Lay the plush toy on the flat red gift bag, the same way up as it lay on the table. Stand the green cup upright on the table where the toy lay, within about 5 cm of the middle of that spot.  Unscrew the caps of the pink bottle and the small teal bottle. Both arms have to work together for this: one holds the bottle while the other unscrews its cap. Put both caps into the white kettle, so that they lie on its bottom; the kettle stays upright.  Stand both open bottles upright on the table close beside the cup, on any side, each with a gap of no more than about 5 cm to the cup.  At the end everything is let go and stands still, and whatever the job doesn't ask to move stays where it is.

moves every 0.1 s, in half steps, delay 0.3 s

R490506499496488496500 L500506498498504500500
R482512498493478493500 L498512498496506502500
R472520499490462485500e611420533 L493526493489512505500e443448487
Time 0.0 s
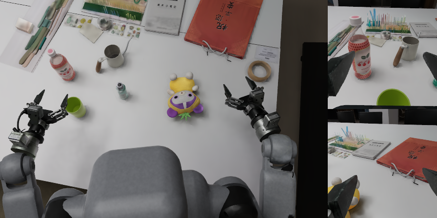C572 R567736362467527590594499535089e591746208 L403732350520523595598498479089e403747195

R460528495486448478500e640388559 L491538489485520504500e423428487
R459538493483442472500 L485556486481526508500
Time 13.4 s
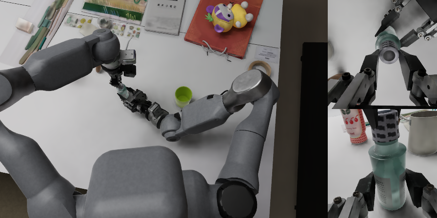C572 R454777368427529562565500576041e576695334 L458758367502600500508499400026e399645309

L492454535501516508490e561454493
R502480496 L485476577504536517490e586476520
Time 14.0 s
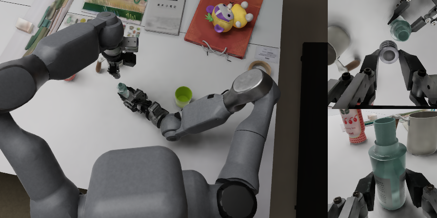C572 R455775368428530562565500576041e577693334 L456748376492600500494500400027e417631309

R618492423500492502490e628488420 L493522594508546515490
R630498425496494500490e643488394 L491528559505526509490
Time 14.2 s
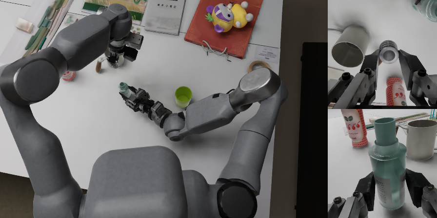C572 R459771365427530561564499577041e582689332 L453750390480598506469500405027e425636315

R635498431496496500490 L486538531502510504490e481548522
R633492433498494502490 L486526515e470542515
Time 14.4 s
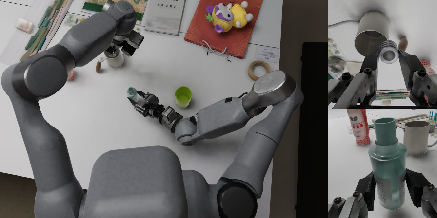C572 R469769358424529559561498579041e593686326 L451752401474596515450500414027e427642319

R636490439498496502490e625478313 L504512500
R639488446500498500490e619496256 L506498503
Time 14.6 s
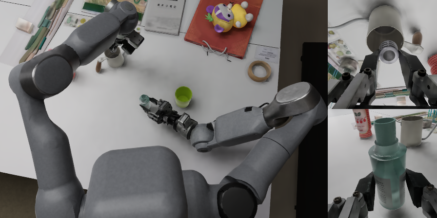C572 R486769349422530555558499582041e610683312 L448756407472594519442499418027e427647322

R642484454500500502490
R643482486502500502490 Le479518504
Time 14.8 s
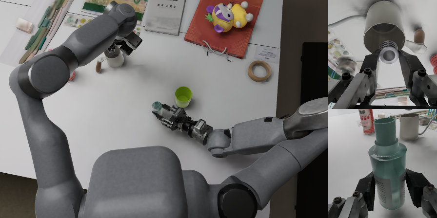C572 R495769343420530553555499583041e619681299 L449757407472594518442499418027e425649323

R649478519504500504490e491568265 Le475520503
R632486580506500503490 L506502497
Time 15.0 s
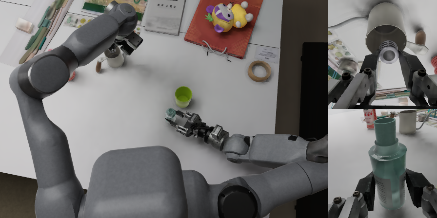C572 R512769334418532548551500586041e631684264 L449757407473594519442499418027e424650323

R603502617506496499490
R556510625504490496490
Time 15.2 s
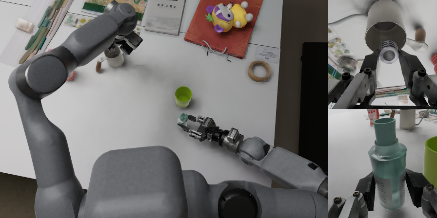C572 R525767333417530546549502587041e633690243 L449757408473595518443499418027e423651323

R528520620502490496490
R508536571501490494490 Le481518504
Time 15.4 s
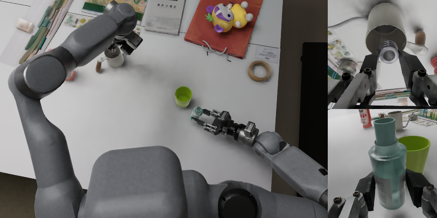C572 R534766342416529547549502587041e633690242 L449757407473595518443500418027e423652323

R503554527499494494490 Le481518504
R500540500 L502504498
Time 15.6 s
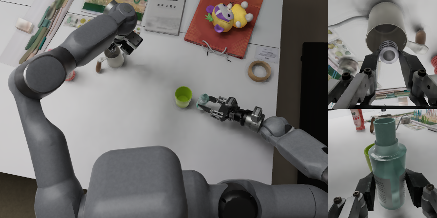C572 R539766355415527546548501588041e633685259 L449757408473594519442500418027e422652323

R499518494
hold
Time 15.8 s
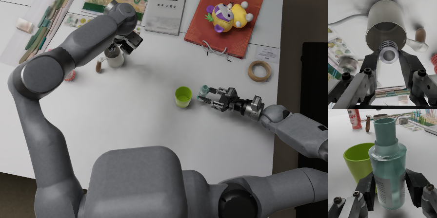C572 R540770362415528544545499589041e631679275 L449757408473594519442499418027e421653323

hold
hold
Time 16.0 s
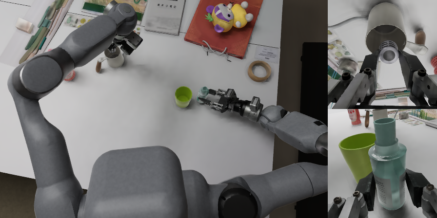C572 R540773362415530543545500589041e629679279 L449757407473595518443500418027e421654323

hold
hold
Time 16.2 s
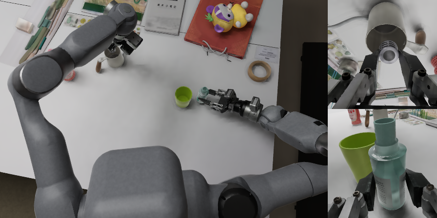C572 R540773362415530543545500589041e629679279 L449757407473594519442500418027e421654323

hold
hold
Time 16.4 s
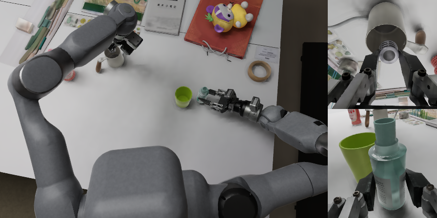C572 R540773362415530543545500589041e629679279 L449757407473594518442499418027e420654323

R498510500 L497516506
R500518500 L493530509
R500522500 L488552513
R500520502e500518502 L484566514
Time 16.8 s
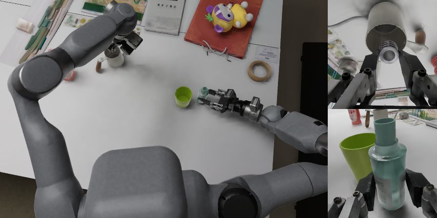C572 R540773362415529543545500589041e629679280 L449757408473594519443500418027e420655324

R500512502500498498526e505520491 L483564510e488554513
R504504502500500500526 L485552508e485552510
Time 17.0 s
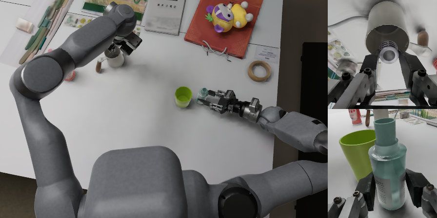C572 R540775362414529543545500589041e629679282 L448761409473595519443500418027e420657325

R504504500500500500523 L493540505
R502502500500500500509 L493532507
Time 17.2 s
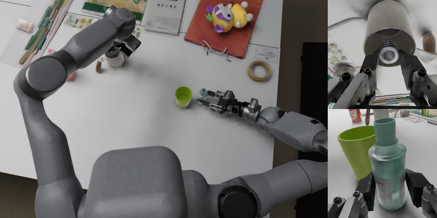C572 R540777362414529543544500590042e629680282 L446768410473594519442500418027e420661326

R500502500e506510487 L497516506502500500514
Re506512485 L500506502502500500505
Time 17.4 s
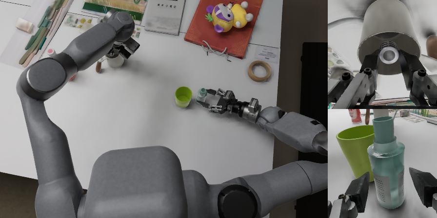C572 R540777362414529543545500590061e629681281 L444772411472594518443499418027e419666327

Le494510501
Le494510501
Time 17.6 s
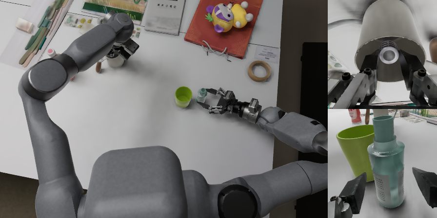C572 R540777362414529542544499590066e629682280 L444775412473594519443500418027e419668327

L502502498
hold
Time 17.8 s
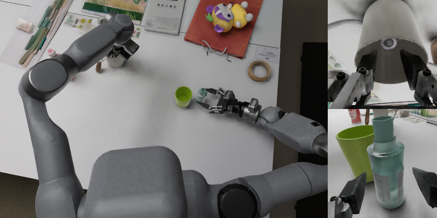C572 R540777362414529543545500589066e629683280 L444775412472594520443500418032e418669327

hold
hold
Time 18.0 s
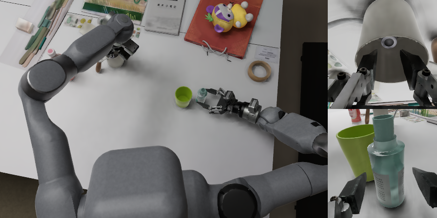C572 R540777362414529543545500590066e629683280 L444775412473594519443500418031e418669327

hold
hold
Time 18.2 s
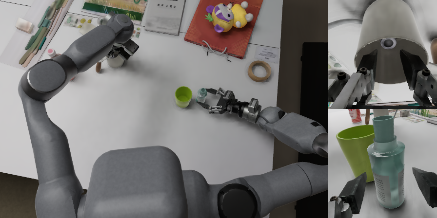C572 R540777362414529543544500590066e629683280 L444776412473594519443500418031e418669327

hold
hold
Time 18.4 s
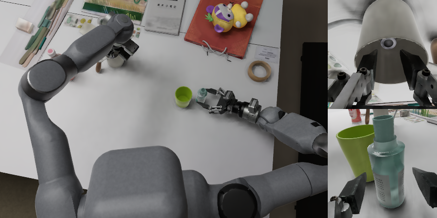C572 R540777362414529543545500590066e630683279 L444776412473594519443500418031e418669327

hold
R517498492 L500498498
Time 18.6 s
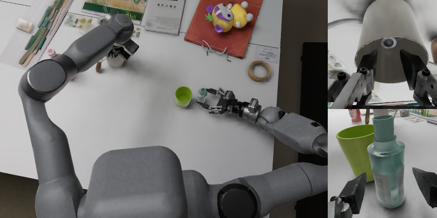C572 R540777362414529543545500590066e630683279 L444775412473594519443500418031e418669327

R534496482 L502496498
R566478471 L507474495
R587460462 L513454491
R571454478 L522422486
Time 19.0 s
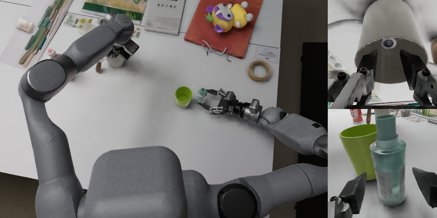C572 R542777360414529542544500590066e630683277 L444775412473594519443500418031e418669327

R545456493 L526404481e489456487
R516470500 L500402480497488492500e472460481
